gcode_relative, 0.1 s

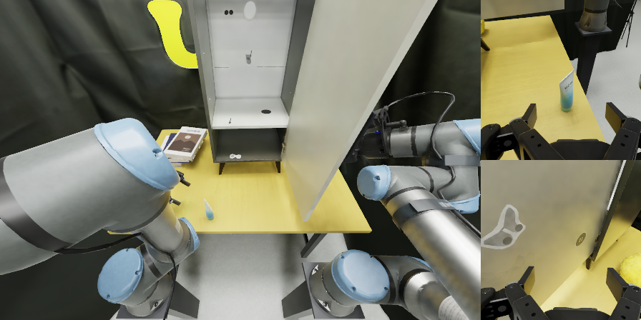R 335 -298 366, 55 60 -58, 74 -67 0, 88. L 288 225 159, -17 -80 -57, -98 21 0, 87. Camera -114 -1 759, 71 0 -71, 0 -100 0

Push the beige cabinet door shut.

T1 G91 G1 X-0.3 Y5.8 Z-0.4
T2 G91 G1 X0.0 Y0.0 Z0.0 A0.0 B0.0 C0.0 S87.3
